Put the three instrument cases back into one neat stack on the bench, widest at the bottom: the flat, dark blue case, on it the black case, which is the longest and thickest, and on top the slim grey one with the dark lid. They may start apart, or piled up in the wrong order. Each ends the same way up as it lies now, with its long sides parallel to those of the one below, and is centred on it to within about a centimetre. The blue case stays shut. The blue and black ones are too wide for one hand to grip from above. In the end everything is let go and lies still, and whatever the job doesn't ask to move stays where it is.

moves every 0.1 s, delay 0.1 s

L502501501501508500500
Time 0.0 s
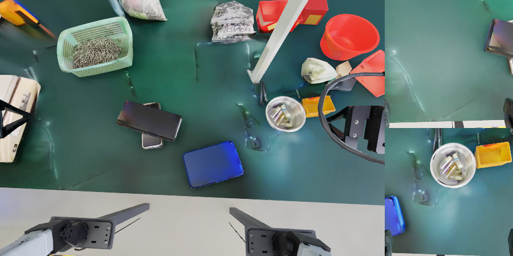C571 R579581281499588547600501501098 L404582286502590544600501495099

L504503502501516501500
L510507503502523501500
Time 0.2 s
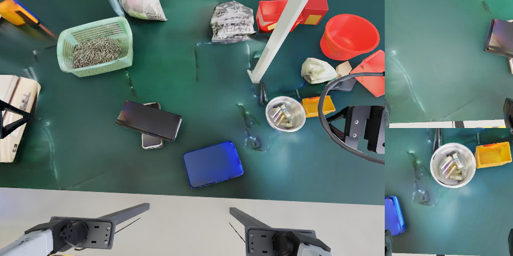C571 R579581281499588547600501501098 L404582286503590544600501490099

L515511505502527501500
L521514508503529500500
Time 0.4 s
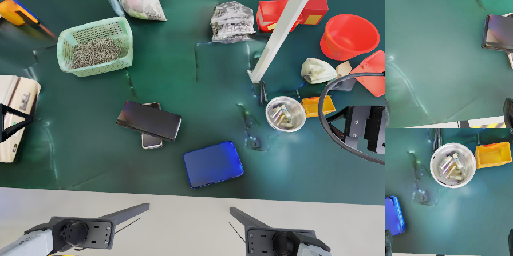C571 R579581281499588547600501501098 L406584286508590543598502479099

L526515509503530500500
L531519510503530500500
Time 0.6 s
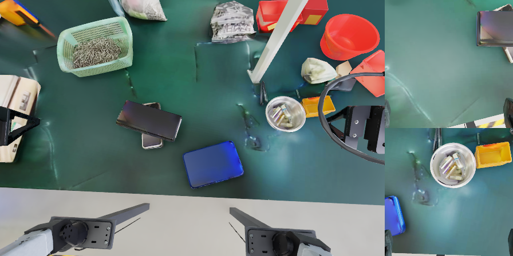C571 R579581281499588547600501501098 L408586287513589543594503467099

L536521511503531500500
L539524512503530499500
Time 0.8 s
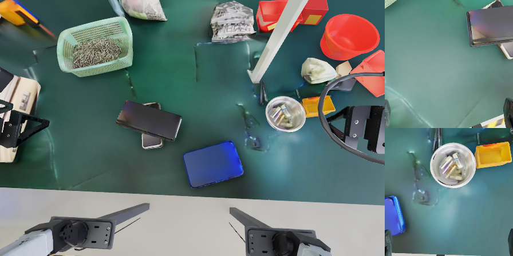C571 R579581281499588547600501501098 L413590289518589542588504453099

L540525512503529499500
L530518507502522499500
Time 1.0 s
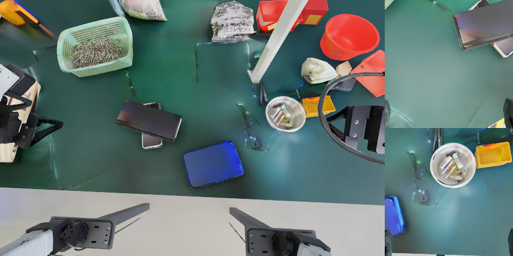C571 R579581281499588547600501501098 L419594292524588540581505441099

L531518507501521499500
L534520509502522499500
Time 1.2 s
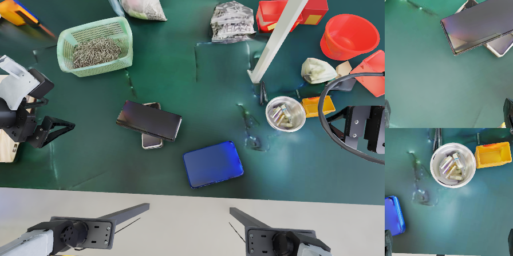C571 R579581281499588547600501501098 L423596293527588538575505434099

L531519508501519498500
L531522507501520498500
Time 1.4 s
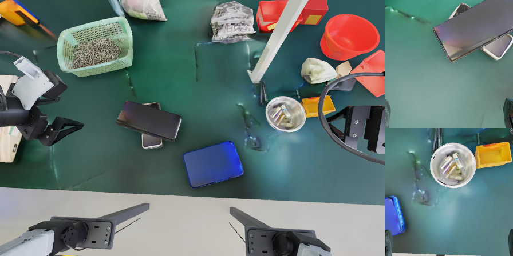C571 R579581281499588547600501501098 L428600295531588535568505426099

L534521509502521498500
L531519506501520498500
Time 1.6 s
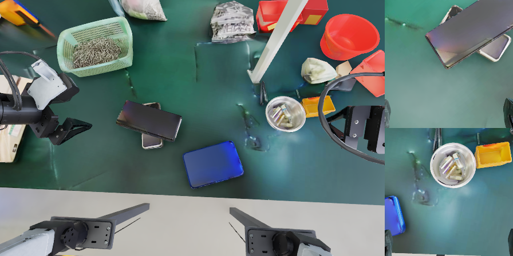C571 R579581281499588547600501501098 L432603297535587534561507421099

L532522506501521498500
L535522508502522498500
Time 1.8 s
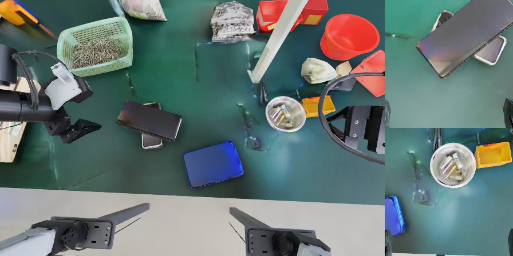C571 R579581281499588547600501501098 L436606298538587531554507416099

L531520505501520498500
L532522504501521497500
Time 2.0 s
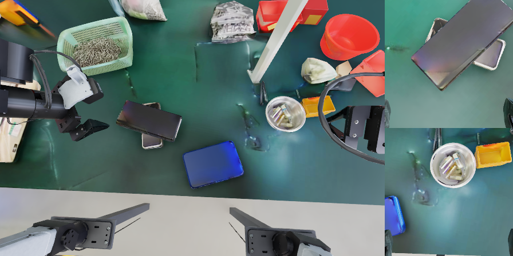C571 R579581281499588547600501501098 L441610300541587527545507411099

L534522507502523497500
L530518504501520497500
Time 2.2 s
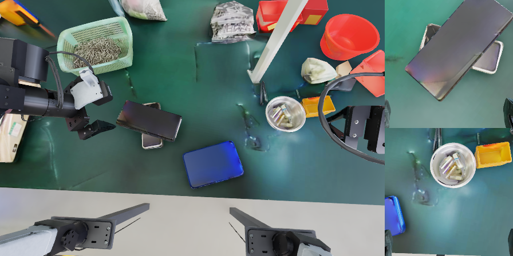C571 R579581281499588547600501501098 L445613302543587524536507407099

L530519504501521497500
L531514508504522496500
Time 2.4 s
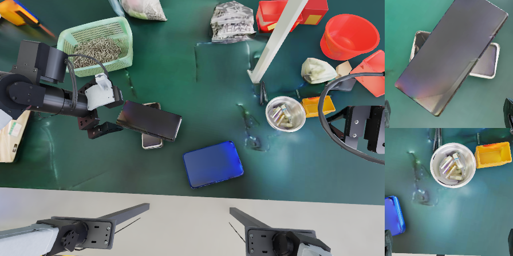C571 R579581281499588547600501501098 L448618302545587518528506404099

L527509507504519496500
L526506508504520496500
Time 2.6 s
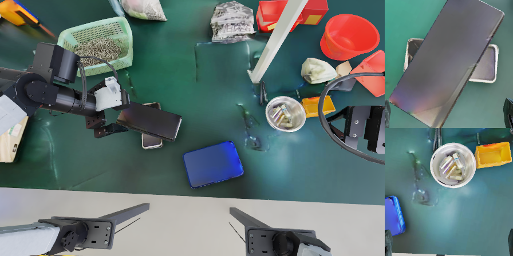C571 R579581281499588547600501501098 L452622302547587513519504402099

L524501510505520495500
L525503509505520495500
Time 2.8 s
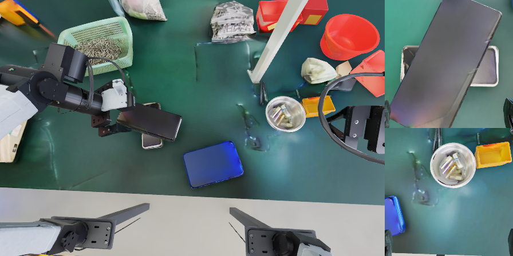C571 R579581281499588547600501501098 L454623304549587510511506401099

L519502504504515496500
L518500503503515496500
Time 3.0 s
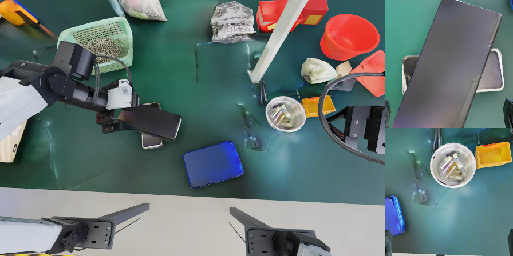C571 R579581281499588547600501501098 L456626305550586507503506400099

L517497504503515496500
L517499504503515495500
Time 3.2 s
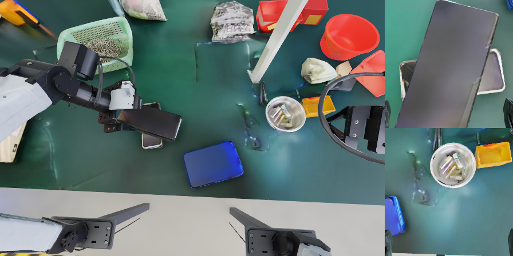C571 R579581281499588547600501501098 L457626305551586504498507400099

L516501503503515495500
L515499502503513495500
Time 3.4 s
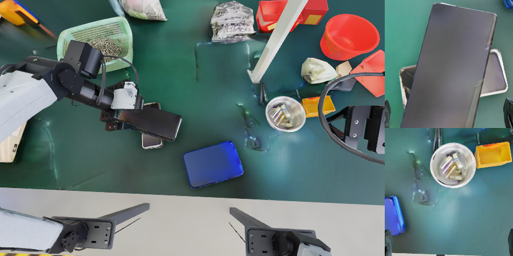C571 R579581281499588547600501501098 L458627305551586502492507401099

L515499502503517495500
L515499502503522495500
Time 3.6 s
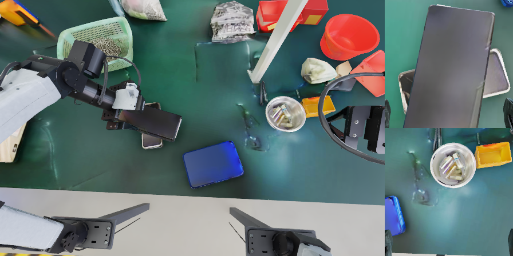C571 R579581281499588547600501501098 L459628305552586498486507401099

L514499503504519495500
L512498503504514495500
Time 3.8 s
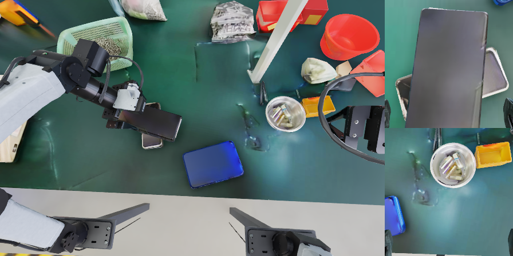C571 R579581281499588547600501501098 L460629306552585494477507403099

L510495502504509495500
L510494502503506496500
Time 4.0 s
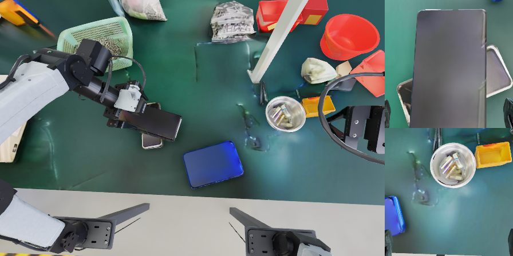C571 R579581281499588547600501501098 L460629306552585493473509404099

L509495501502504496500
L509495501501503496500
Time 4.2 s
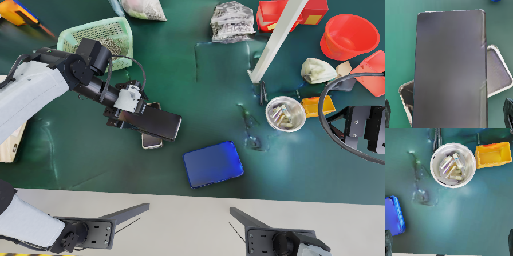C571 R579581281499588547600501501098 L461628306553585493472510405099

L507497500500502497500
L505498500
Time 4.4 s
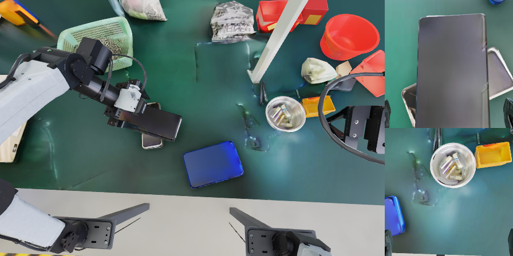C571 R579581281499588547600501501098 L462628306554584493471511405099

L503499500
hold
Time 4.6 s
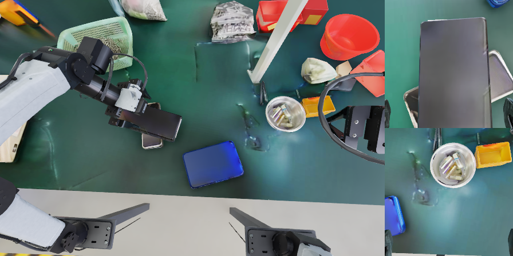C571 R579581281499588547600501501098 L463627306555583493470511405099

hold
hold
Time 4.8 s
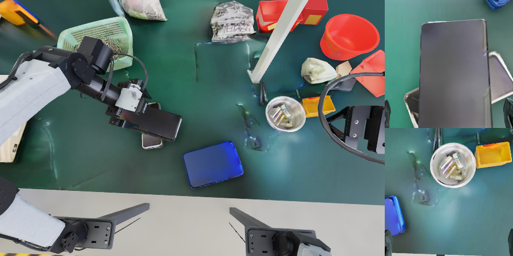C571 R579581281499588547600501501098 L463627306555583492470511405099

hold
L499506500
L499512499499501501500
L499520497497501502500
L499526497496501503500
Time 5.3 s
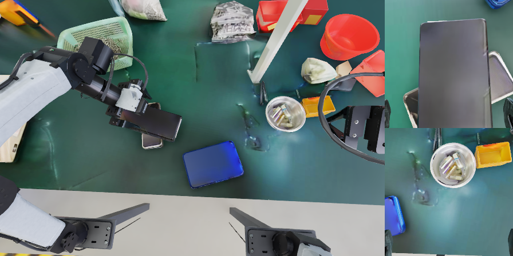C571 R579581281499588547600501501098 L463629307555583491470510405099

L498526496495500503500
L497525495495500504500
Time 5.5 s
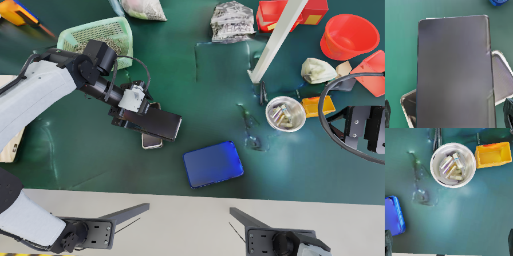C571 R579581281499588547600501501098 L463632307554583490469508405099

L496523495495500504500
L496521495496500504500
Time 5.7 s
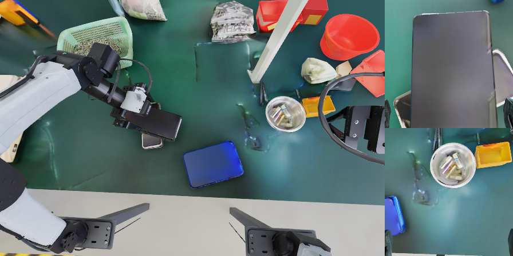C571 R579581281499588547600501501098 L463634306554583488469506405099

L496516496497500503500
L496515496497500503500
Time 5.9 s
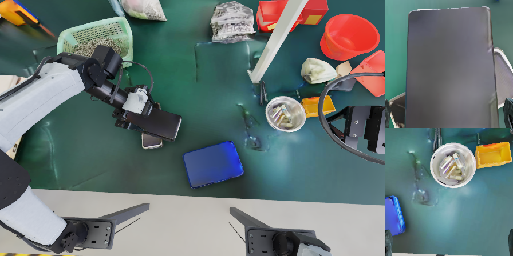C571 R579581281499588547600501501098 L463636306553583486469504405099

L496516496497500504500
L496515496497500503500
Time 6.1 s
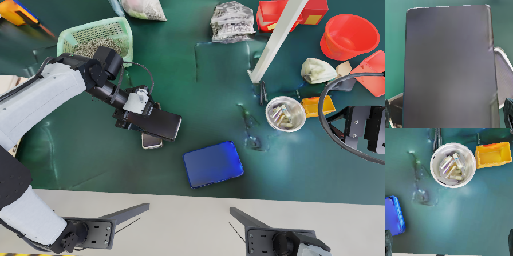C571 R579581281499588547600501501098 L463638306553583485469503405099

L496514497498500504500
L496514497498500504500
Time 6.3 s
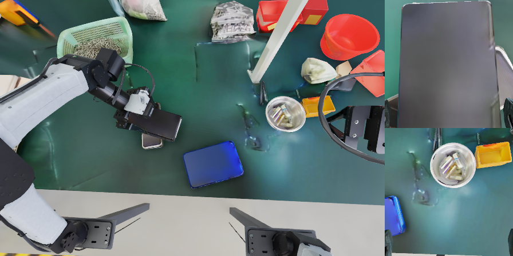C571 R579581281499588547600501501098 L463639306552584484469501405099

L496512498498500503500
L496510498499500503500
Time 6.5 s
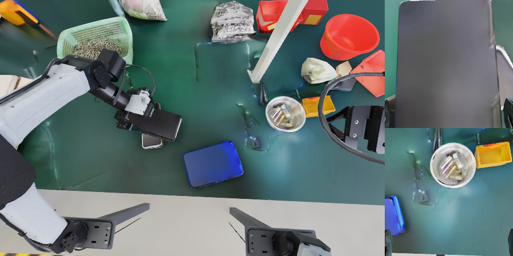C571 R579581281499588547600501501098 L463640306552584483469500405099

L496507499
L496505499
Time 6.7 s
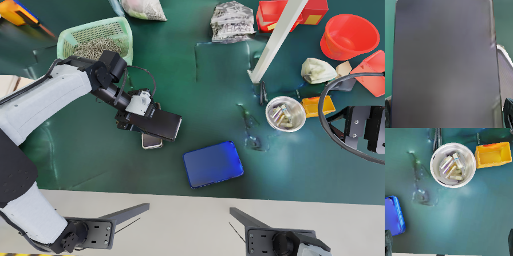C571 R579581281499588547600501501098 L463641306552584483469500405099

L496505499
L496505499
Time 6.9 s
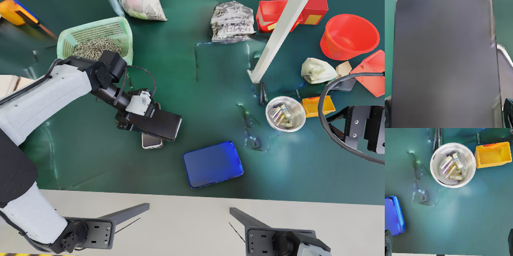C571 R579581281499588547600501501098 L463641306551584483469500405099

L497505499
L497504498
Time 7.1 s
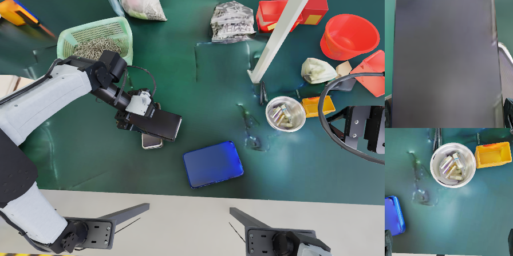C571 R579581281499588547600501501098 L463641306551585483469500405099

L498503497
L499502498
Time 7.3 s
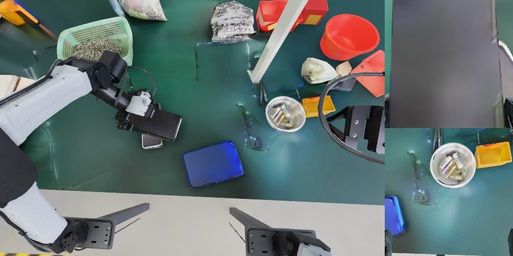C571 R579581281499588547600501500098 L463642306550585483469499405099

hold
hold
